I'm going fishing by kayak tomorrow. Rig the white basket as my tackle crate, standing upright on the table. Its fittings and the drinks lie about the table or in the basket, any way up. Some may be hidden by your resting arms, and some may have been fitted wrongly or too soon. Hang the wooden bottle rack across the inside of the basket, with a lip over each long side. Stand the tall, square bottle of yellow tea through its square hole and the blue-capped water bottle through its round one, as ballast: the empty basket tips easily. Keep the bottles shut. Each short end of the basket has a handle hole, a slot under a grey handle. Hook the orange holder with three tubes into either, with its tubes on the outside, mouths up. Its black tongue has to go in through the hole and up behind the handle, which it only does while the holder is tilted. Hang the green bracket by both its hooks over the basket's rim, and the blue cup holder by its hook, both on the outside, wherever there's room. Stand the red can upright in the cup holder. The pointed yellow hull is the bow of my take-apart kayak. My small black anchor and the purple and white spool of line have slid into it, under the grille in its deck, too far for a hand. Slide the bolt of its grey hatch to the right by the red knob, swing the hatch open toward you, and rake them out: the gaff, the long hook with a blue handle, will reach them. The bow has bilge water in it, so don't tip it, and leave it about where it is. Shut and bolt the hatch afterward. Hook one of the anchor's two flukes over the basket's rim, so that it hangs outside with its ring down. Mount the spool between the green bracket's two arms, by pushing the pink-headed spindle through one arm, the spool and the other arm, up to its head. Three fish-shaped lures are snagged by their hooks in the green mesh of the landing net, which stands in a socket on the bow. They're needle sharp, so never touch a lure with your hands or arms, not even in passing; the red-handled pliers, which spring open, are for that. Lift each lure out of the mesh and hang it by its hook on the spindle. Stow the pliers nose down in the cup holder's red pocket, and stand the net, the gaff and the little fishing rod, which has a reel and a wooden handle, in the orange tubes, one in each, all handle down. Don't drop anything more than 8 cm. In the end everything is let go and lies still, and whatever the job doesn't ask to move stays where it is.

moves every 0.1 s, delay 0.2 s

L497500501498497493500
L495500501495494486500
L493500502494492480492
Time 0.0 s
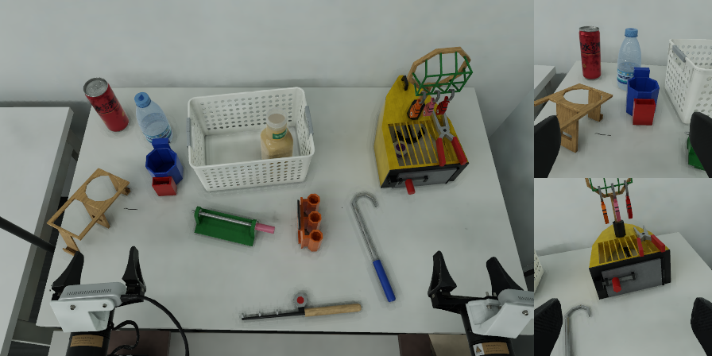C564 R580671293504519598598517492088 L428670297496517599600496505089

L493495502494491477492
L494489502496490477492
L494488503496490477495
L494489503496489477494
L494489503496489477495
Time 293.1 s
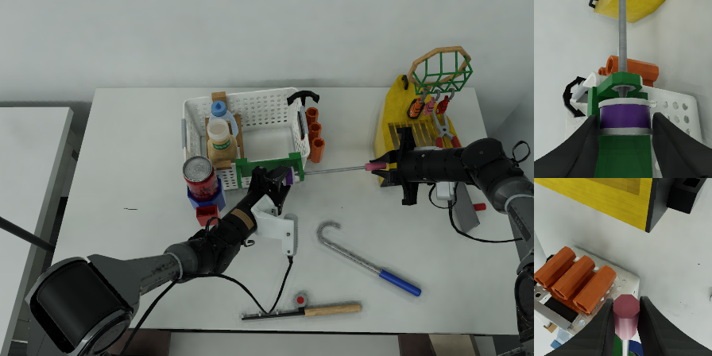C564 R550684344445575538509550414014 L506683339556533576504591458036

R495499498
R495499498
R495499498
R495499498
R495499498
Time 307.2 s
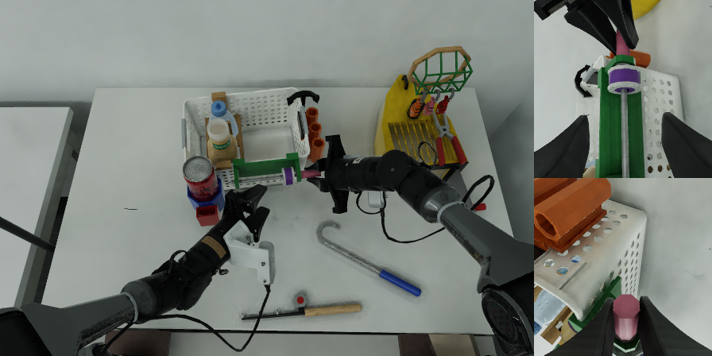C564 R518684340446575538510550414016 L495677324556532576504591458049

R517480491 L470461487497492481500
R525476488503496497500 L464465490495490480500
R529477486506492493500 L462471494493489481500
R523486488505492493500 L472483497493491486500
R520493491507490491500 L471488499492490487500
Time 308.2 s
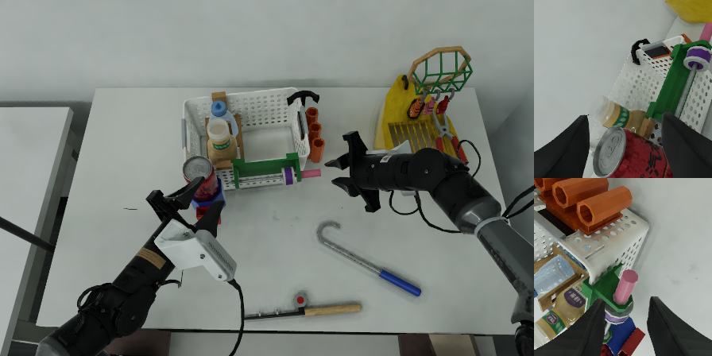C564 R529673335450577540537560429028 L470654319545521587553572455049

R523504498510483485500 L472497501488489488500
R523503498510483485500 L480497502491492490500
R523503498509483485500 L487498502493494493500
R523504498509482485500 L490499502494496494500
R523504499509482485500 L493499503495497496500
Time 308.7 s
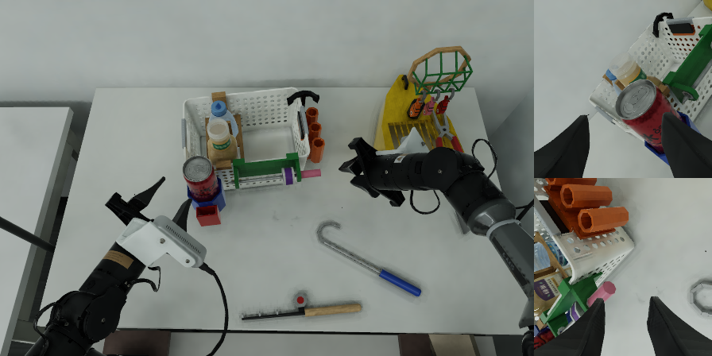C564 R536673335456581539562559448028 L459653318536528589569557455049

R523503499509482484500 L495499503496498497500
R524503499508482484500 L495499503497497496500
R524503499507482484500 L494499503496497496500
R525502500507482485500 L486497501493494492500
R524502500507482485500 L478496499489491489500
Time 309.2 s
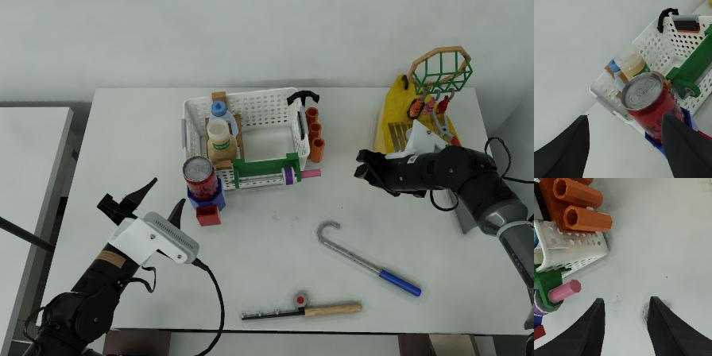C564 R544674334463585538584548474028 L456653318533530589573552455049

R525502499507482485500 L475494497487490486500
R525503499506482484500 L476494495485490484500
R526503499506482484500 L479493493485491483500
R526503499505482484500 L481492492484492482500
R526503498504481484500 L482492491484493481500
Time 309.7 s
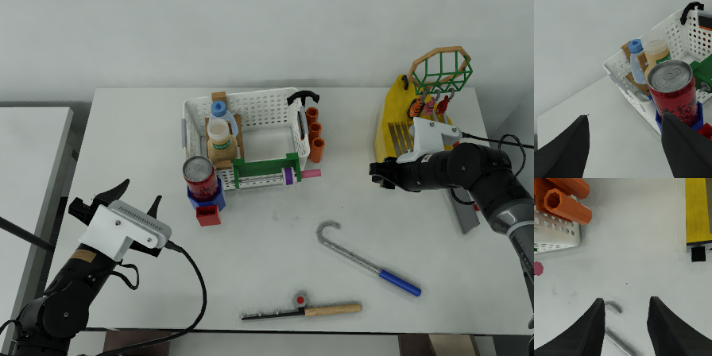C564 R553675333472589537596529505028 L445649316524538589587532463049

R526503498504481484500 L483491491484494480500
R527504498503481484500 L481498492484494482500
R528504497502481484500 L479505493484495484500
R528504497502481485500 L483514495486498487500
R528504497501481485500 L488519497488500490500
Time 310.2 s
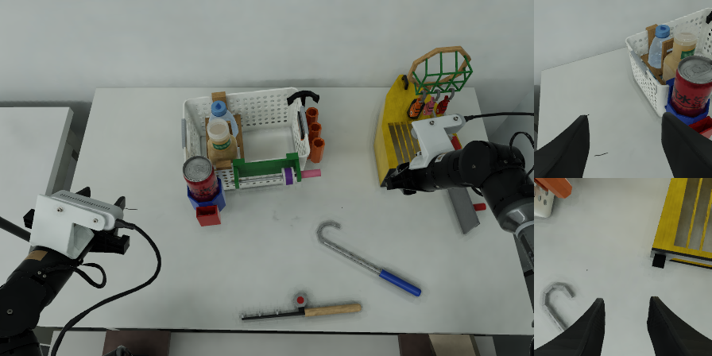C564 R561675332479591535595510530028 L433645311516549586596512475049

R528504497500481484500 L498514501493503491500
R528505496500480484500 L504507503496504492500
R529506495499480484500 L508505504497504491500
R529507495498480485500 L509504504498504491500
R530507495497480485500 L509504504498504491500
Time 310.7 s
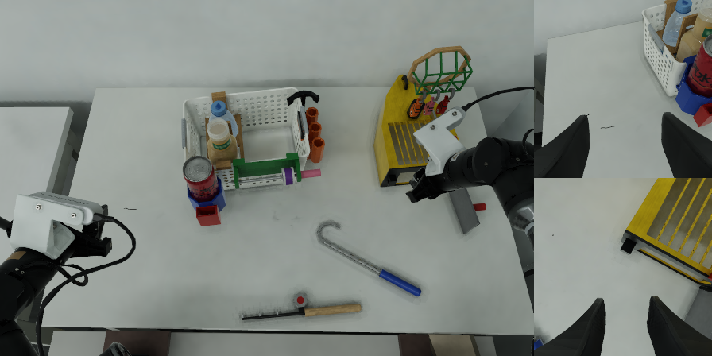C564 R570676332488593534582490556028 L427649309513557581598508479049

R530507495496480485500 L509504504498504491500
R530508494495481485500 L508502504498504493500
R530510493494481485500 L506501503499503495500
R530510493493480485500 L503499501
R530511493492480485500 L502498501
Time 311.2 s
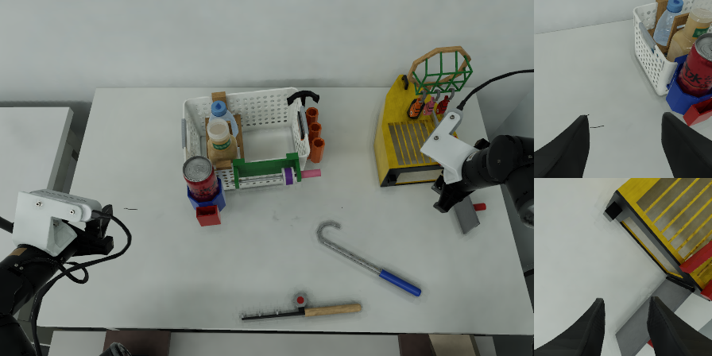C564 R580676330497595531560477577028 L428650310518558579597501477049

R531511492491480486500 L501498500
R531511492490480486500
R532512492489480487500
R532513491488480487500
R532515491487480488500
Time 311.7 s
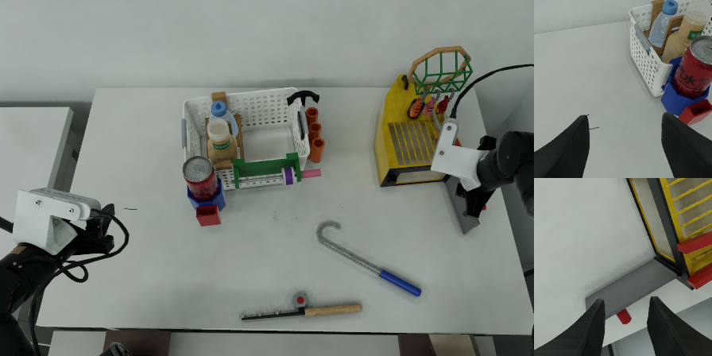C564 R590677329506597525531474592028 L429650310520558579597499475049

R532517491486480488500
R530519492485482490500
R526520493486485492500
R522519493487488493500
R518516492489492495500
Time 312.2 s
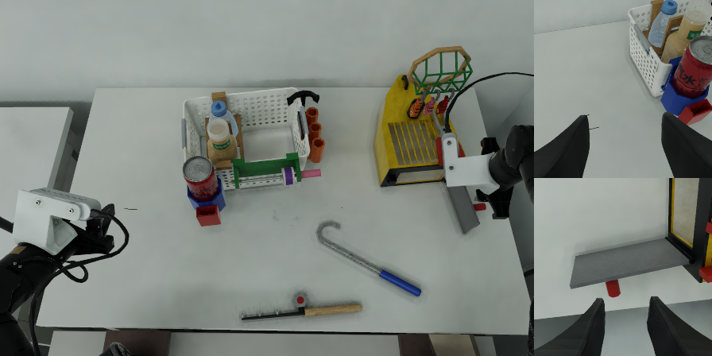C564 R600682329514598515499485599028 L429650310520558579597499475049

R515514492490495496500
R513513492492497497500
R511513493492498498500
R511513493492498498500
R511513492492499498500
